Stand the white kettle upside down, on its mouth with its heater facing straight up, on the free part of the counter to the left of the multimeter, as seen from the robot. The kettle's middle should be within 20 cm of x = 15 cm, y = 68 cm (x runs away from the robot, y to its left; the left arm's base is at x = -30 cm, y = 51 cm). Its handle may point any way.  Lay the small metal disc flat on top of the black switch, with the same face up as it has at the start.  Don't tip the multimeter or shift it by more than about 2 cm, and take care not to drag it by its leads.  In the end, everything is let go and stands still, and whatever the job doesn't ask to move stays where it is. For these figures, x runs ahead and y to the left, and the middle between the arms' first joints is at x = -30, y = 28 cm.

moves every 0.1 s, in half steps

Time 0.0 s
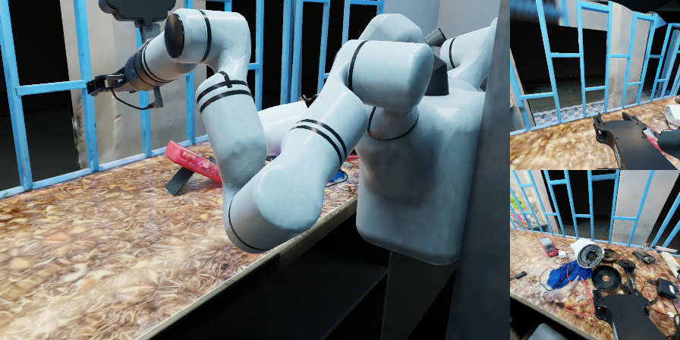C519 R588559563423560523528499596062e658549509 L436529447443529577581502559062e502546354

L518516513489498490500
L535530525479494479500
L544532532472496480495
L542528530470496482495
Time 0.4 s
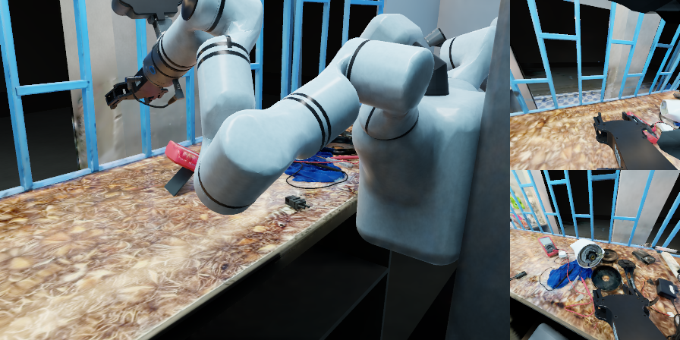C519 R588559563423560523528499596062e658549509 L443537452447548570578496562059e493533355

L542528530470494482495
L542524532472496482495
L540522532474496482495
L540520532474496480495
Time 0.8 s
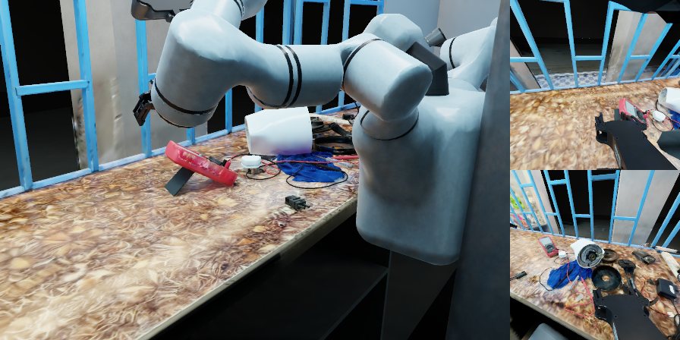C519 R588559563423560523528499596062e658549509 L451544457453567558575495566053e484515363

L542518534474496480495
L542518536476496481495
L543518538478496481495
L547522541479496477495
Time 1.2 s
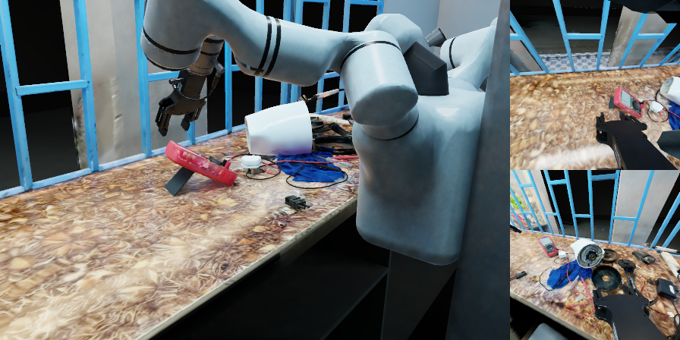C519 R588559563423560523528499596062e658549509 L460552463464585539570497571046e477502383

L551524541477496477495
L551528541477496475495
L553530542477496475495
L551532537475496474495
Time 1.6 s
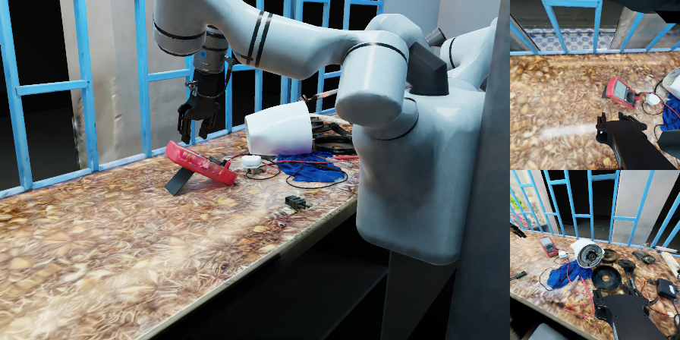C519 R588559563423560523528499596062e658549509 L469558469478595522566497575039e476500403

L535518525486498484495
L531516522488498486495
L530522518484496486495
L533522523486498484495
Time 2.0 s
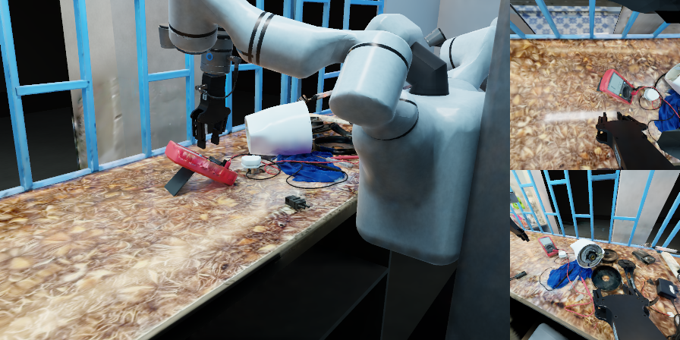C519 R588559563423560523528499596062e658549509 L475562474488599512564498577033e478500416

L520512515491500491500
L517510510493498493495
L517512510491498493495e513488524
L515512510491498491500e513488524
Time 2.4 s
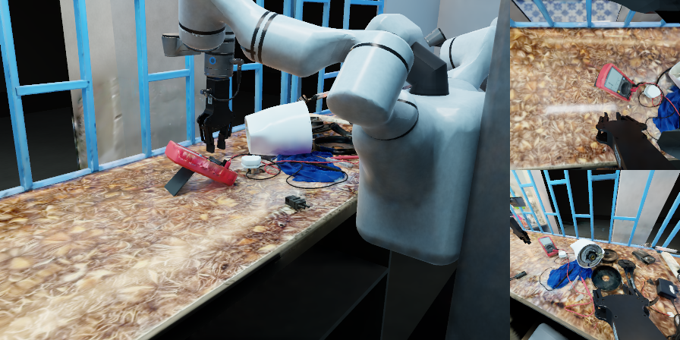C519 R588559563423560523528499596062e658549509 L478565475493600505563500578027e480500421

L514504514497498494500
L513506510495498493500
L513508508495500493500
L513510508495500493500
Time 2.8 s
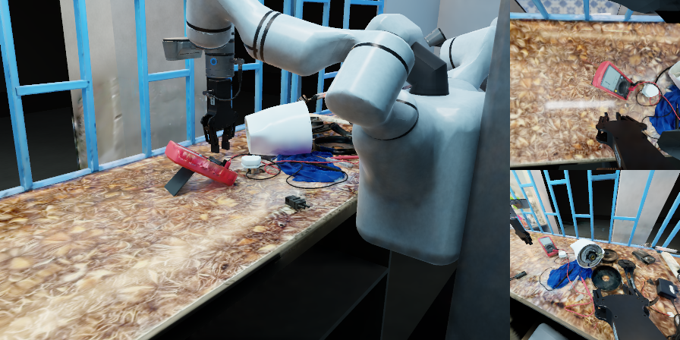C519 R588559563423560523528499596062e658549509 L481566477499600502562499579026e483499426

L511508506495500495500
L508504503
hold
hold
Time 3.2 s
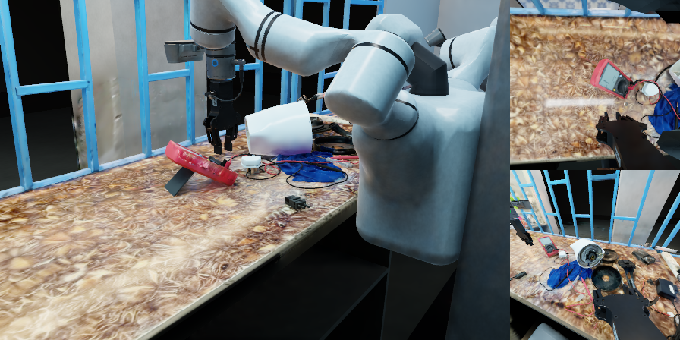C519 R588559563423560523528499596062e658549509 L482567478500600500561500579026e484500428

hold
L516518516
L532536533
L538538535
L538538535
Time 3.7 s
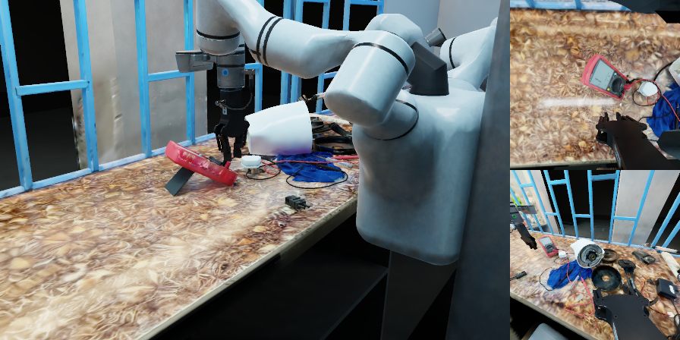C519 R588559563423560523528499596062e658549509 L487573483500600500561500579026e485503432

L537540537
L536536535
L521522521
L516518516
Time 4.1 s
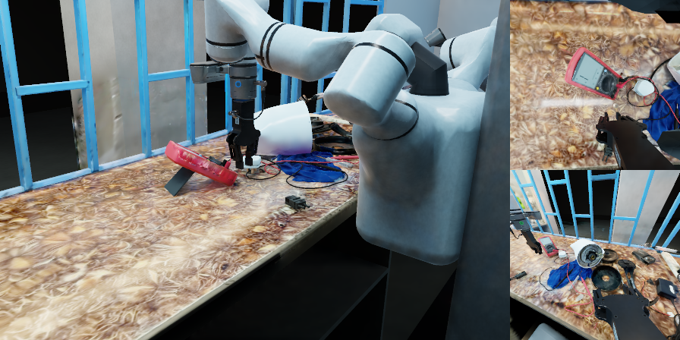C519 R588559563423560523528499596062e658549509 L493579488500600500562500579026e488506437

L516518516
L518518519
L514514516
L512512514
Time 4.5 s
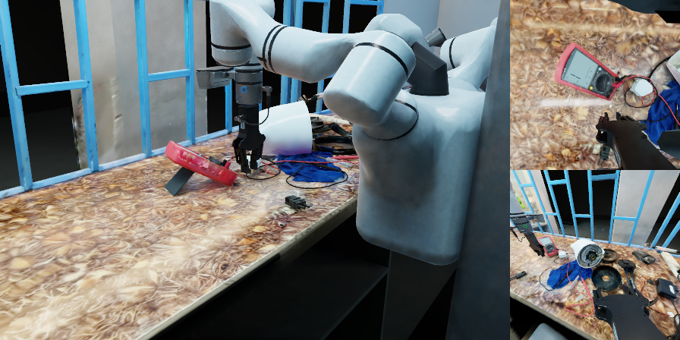C519 R588559563423560523528499596062e658549509 L496582491500600500562500579026e490507440

L511510512
L509510509
L509510509
L509510509
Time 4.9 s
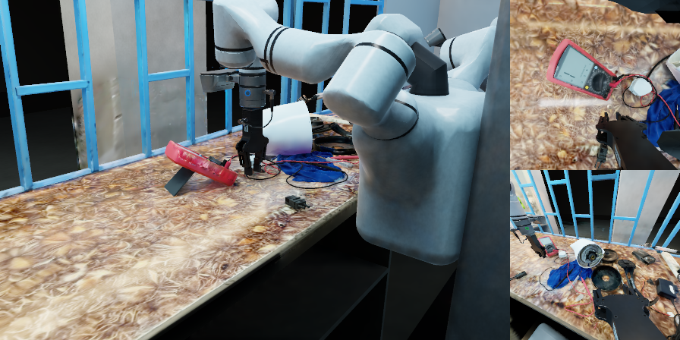C519 R588559563423560523528499596062e658549509 L497584493500600500562500579026e491508441

L507506509
L501502504
hold
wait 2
L491514507
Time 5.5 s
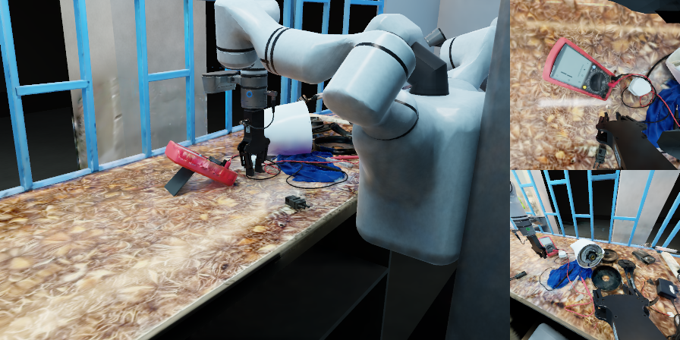C519 R588559563423560523528499596062e658549509 L498585494500600500562500579026e492509442

L486524510
L486526510
L493524507
L495522503
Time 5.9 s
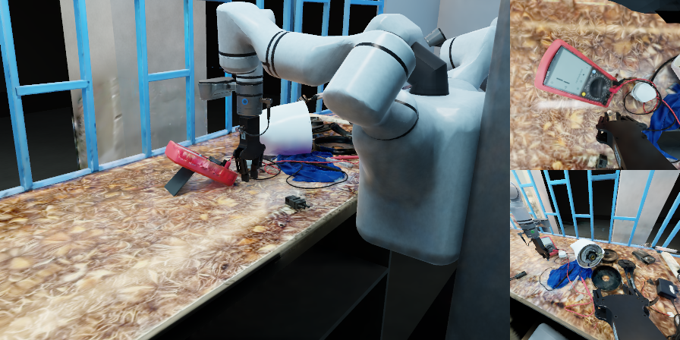C519 R588559563423560523528499596062e658549509 L495589496500600500562500579026e492511443

L498518500
L498514500
L498514500
L500516500
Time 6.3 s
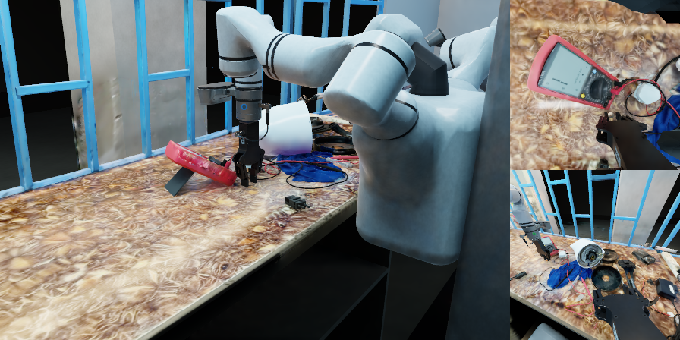C519 R588559563423560523528499596062e658549509 L495592496500600500562500579026e492512443

L500516500
L502510500
L500504500
hold
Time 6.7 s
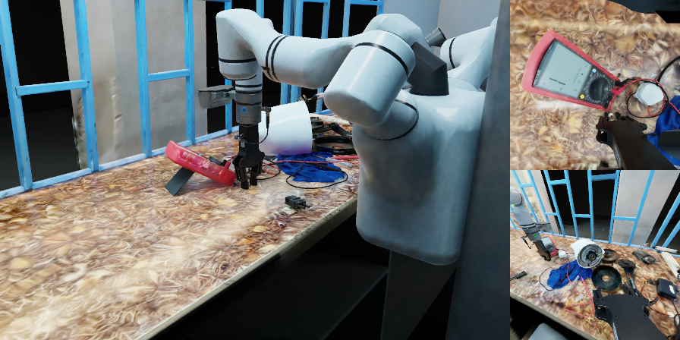C519 R588559563423560523528499596062e658549509 L495593496500600500562500579026e492513443

hold
L500502500500500500495
L500502500500500500495
L500502498500500500495
L500502498500500500495
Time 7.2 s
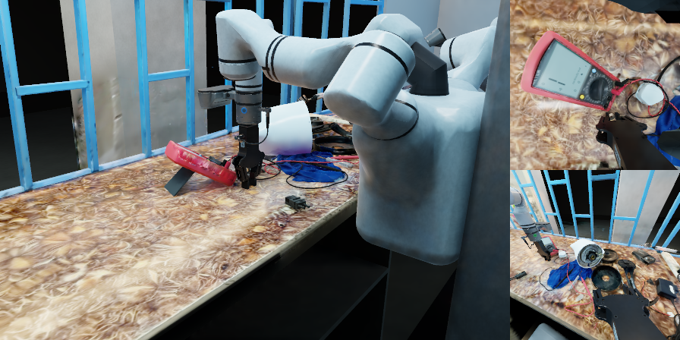C519 R588559563423560523528499596062e658549509 L495593496500600500562500579020e492513443

L500500498500498500495
L500500498500498500495
L500500498500500500495
L498500500500500500495
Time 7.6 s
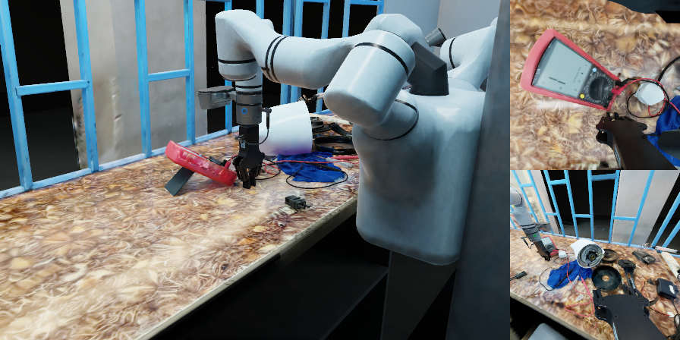C519 R588559563423560523528499596062e658549509 L495593496500600500561500579016e492514443

L500500500500500500495
L500500500500500500495
L500500500500500500508
hold
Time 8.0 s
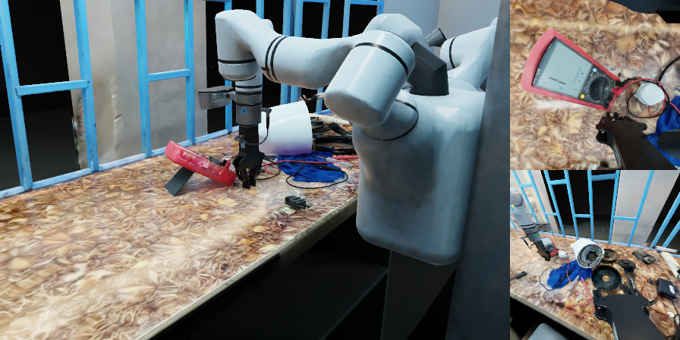C519 R588559563423560523528499596062e658549509 L495593496500600500561500579016e492513443

hold
hold
L500468500
L502436500
L523432483
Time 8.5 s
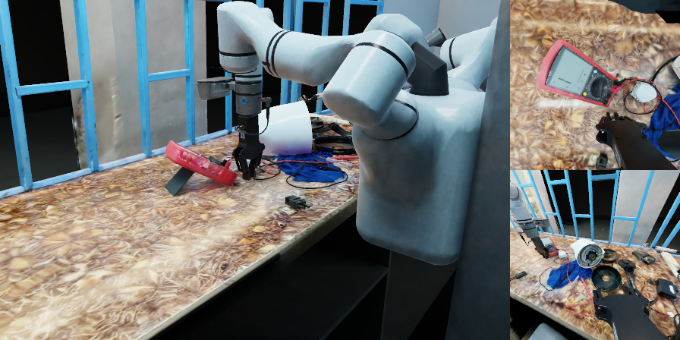C519 R588559563423560523528499596062e658549509 L496586495500600500561500579016e492510442

L544446462
L551472448
L549490448
L547498452
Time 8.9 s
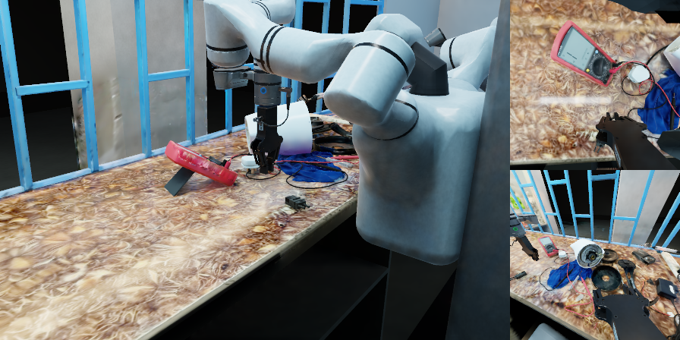C519 R588559563423560523528499596062e658549509 L506581485500600500561500580016e488507437

L547498454
L547498454
L544500456
L526500473
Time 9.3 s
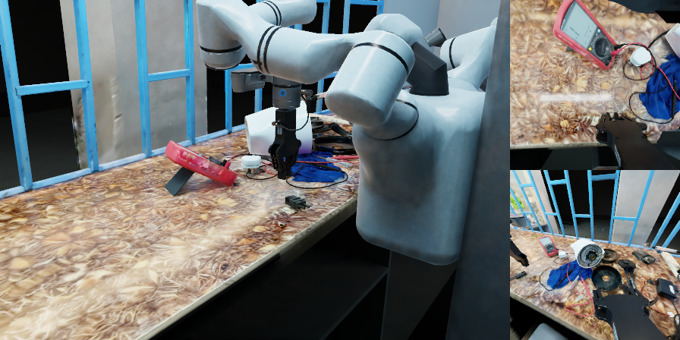C519 R588559563423560523528499596062e658549509 L514581477500600500561500579016e486508434

L523500479e498510500
L525498479e500510500
L525502477
L521500481
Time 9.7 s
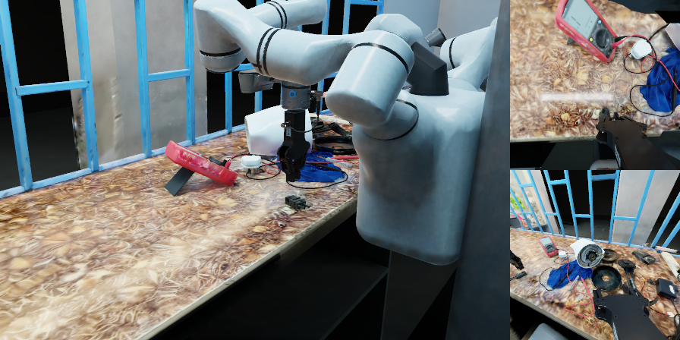C519 R588559563423560523528499596062e658549509 L519581473500600500561500579016e485509434

L516500484
L514500488
L511500491
L513498492
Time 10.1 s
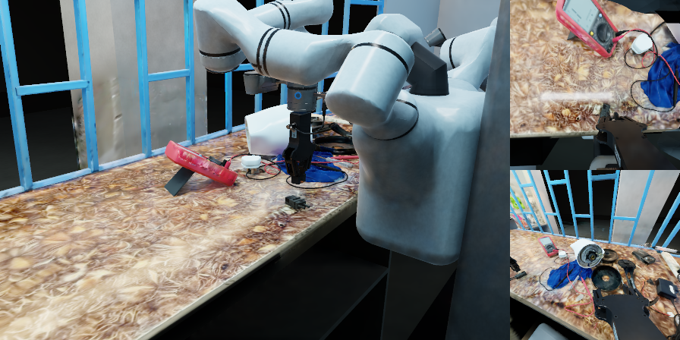C519 R588559563423560523528499596062e658549509 L521581470500600500561500579016e485509434

L513498492
L511498493
L508498497
L506498501
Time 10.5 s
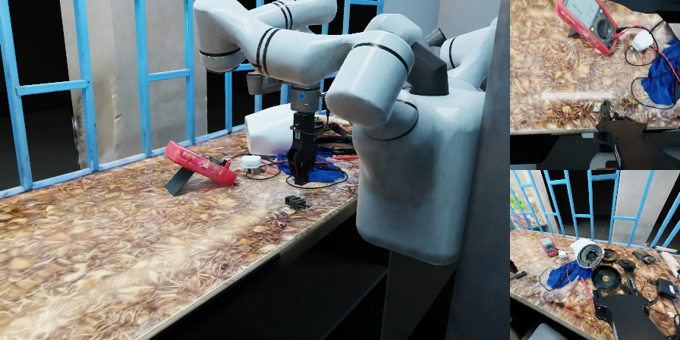C519 R588559563423560523528499596062e658549509 L523581468500600500561500579016e485509434

L504498503
hold
hold
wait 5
L492512499
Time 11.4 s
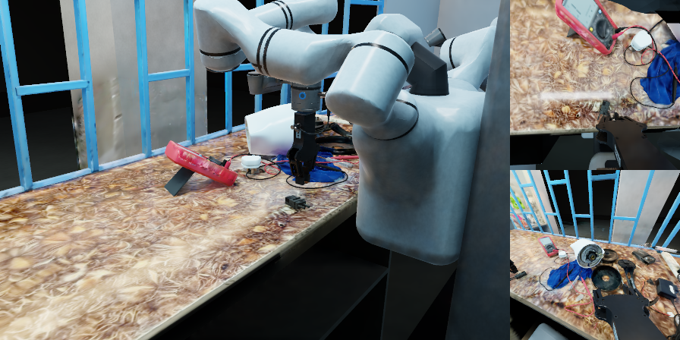C519 R588559563423560523528499596062e658549509 L523581469500600500562500579016e485509434

L484522498
L482522496
L488520496
L490518499
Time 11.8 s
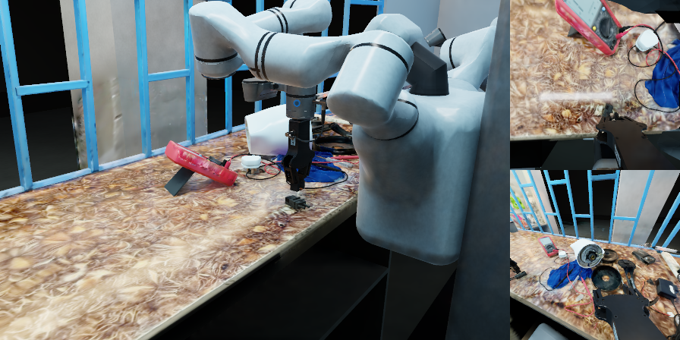C519 R588559563423560523528499596062e658549509 L520585468500600501561500579016e484511432

L492518497
L494516497
L498516498
L500516500
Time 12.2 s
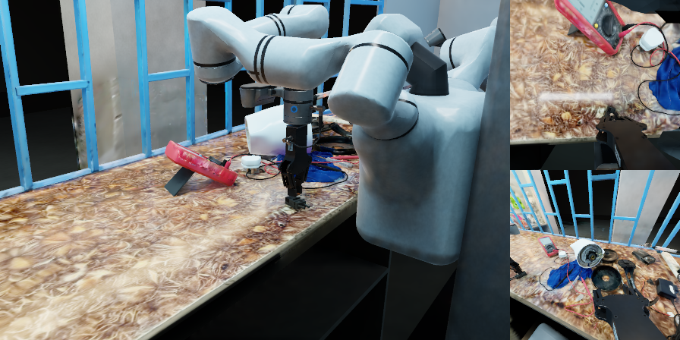C519 R588559563423560523528499596062e658549509 L519588468500600501561500579016e483513431

L500516498
L500510498
L500504498
hold
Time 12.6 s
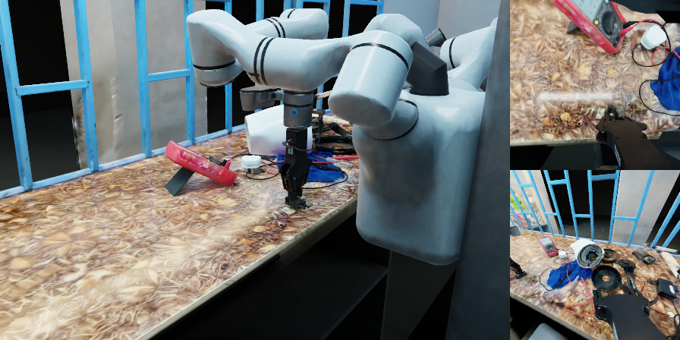C519 R588559563423560523528499596062e658549509 L519589468500600500561500579016e483514431

hold
L500502500500500500514
L500502500500500500510
L500502498500500500506
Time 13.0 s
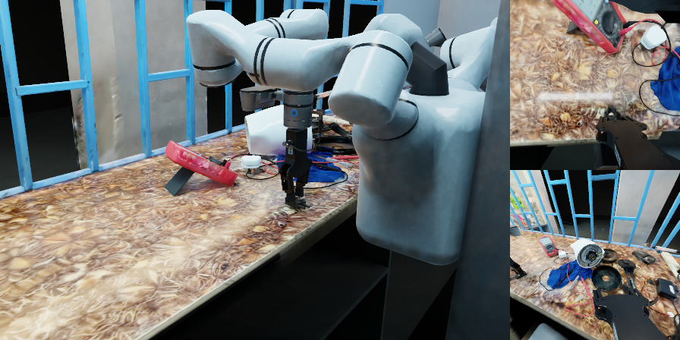C519 R588559563423560523528499596062e658549509 L519589468500600500561500579027e483514431

hold
hold
hold
L500472498
L501444496
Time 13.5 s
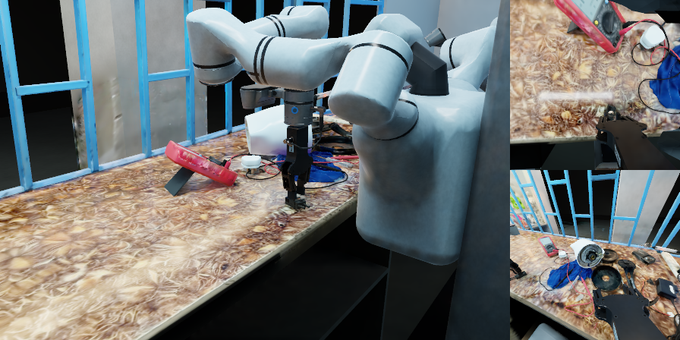C519 R588559563423560523528499596062e658549509 L520586468501600500561499579027e483512431

L498434484
L498436471
L497462479
L495486493
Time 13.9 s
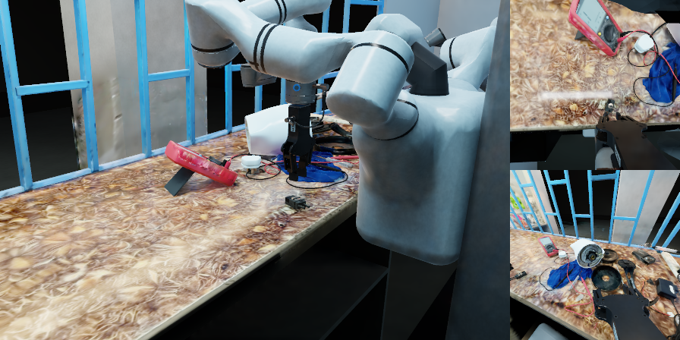C519 R588559563423560523528499596062e658549509 L520576464501600500561499579027e483506430

hold
hold
hold
R483498504510496497494 L487484476
R467498508519492495494 L474470454
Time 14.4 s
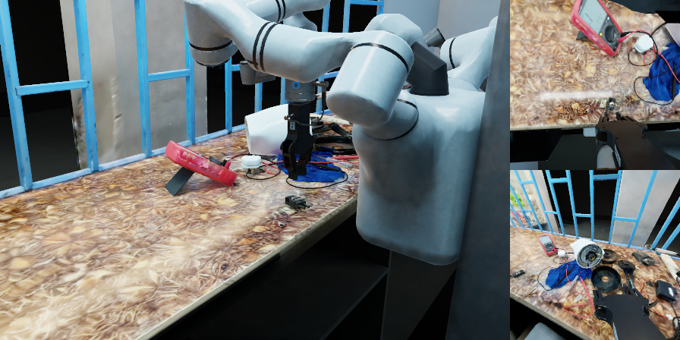C519 R586559564424560524526494596059e657549510 L519574461501600501562499579027e482505427

R461498507523488495500 L463466445
R461498507523488495494 L461470444
R458498508523490495494 L458474442498498502500e484468427
R458496508523490495500 L458476442e486466423
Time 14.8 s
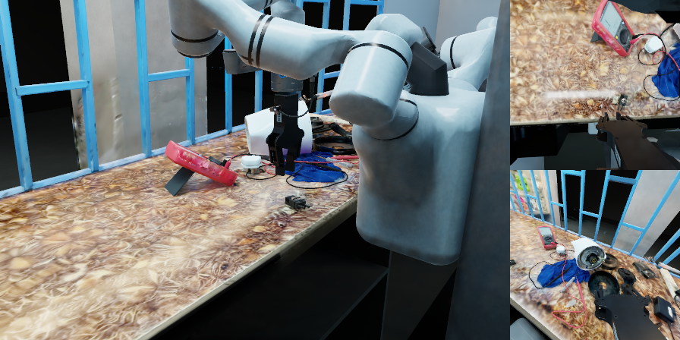C519 R578558566424559528518477596052e654552512 L512568450500600499562500578027e478501414

R461496507523490495494 L455480445499496504500
R458496508523488495494 L454486441
R458496508523488495500 L454490439496498501500
R458496508523490495494 L454494439496498501500e503482418
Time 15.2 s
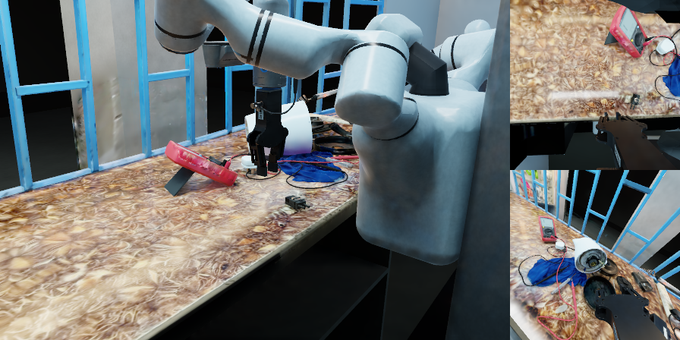C519 R570558567424557532509461592045e651554515 L503565439499600498563502578027e476499400

R459496506523490495494 L454496439495498503500e510478415
R461496507523490495500 L452494441497494504500
R461496507523490495494 L454496441495496503500
R459496506523490495495 L452498437495496503500
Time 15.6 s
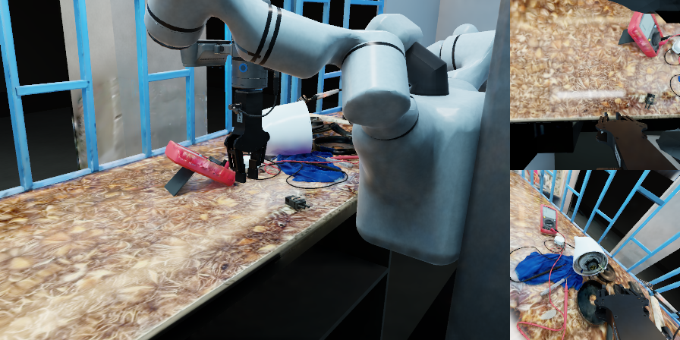C519 R563557569424555536501446584038e647556518 L494564427497600496563505578027e479496384

R458496508523490495500 L454496439e529482423
R458496508523488495494 L454496437496496501500e537476422
R459496506525488495494 L452496437495494503500
R459496506523490495500 L454496441495494503500
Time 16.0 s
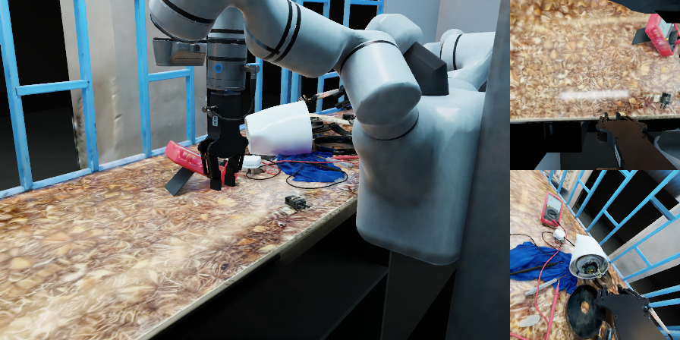C519 R555557571424552539492433574031e642558521 L485563416495600494563508577027e485494371

R459496504523490495495 L454496439495494503500
R459496506523490495500 L454496437496496501500e541480449
R459498504523490495500 L456498435494496501500e545476454
R459500504523490495500 L454496437495492503500
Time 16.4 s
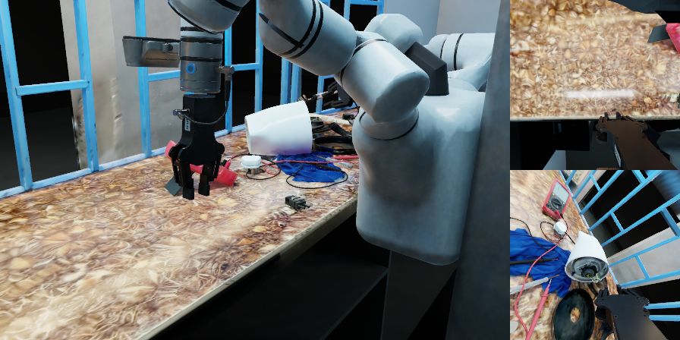C519 R547557572423548542484422561027e638560523 L476562404493599492563511577027e491491362

R457504502523488495500 L454496439495494503500
R457504502523488495500 L456498437496496501500
R476502501512494500500 L456498437496496501500
R492498499 L456498435496494501500e527490477
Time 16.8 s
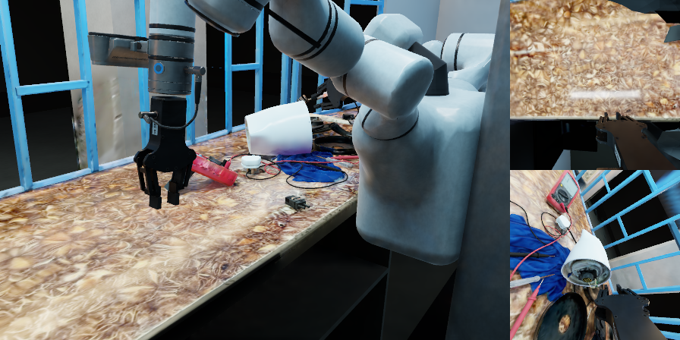C519 R540557573422545543479416550027e634563523 L468562395491599490562513577027e496492357

L458498438e526488483
L456496437495496503500
L456496437495496503500
L461496446
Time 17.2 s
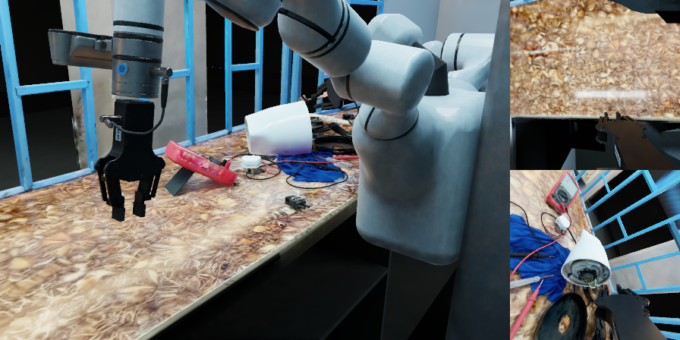C519 R540557572421545543479416550027e634563522 L458560381489599487561517577027e500490354

L477500465
L482500471498498500500
L479500473
L479500473
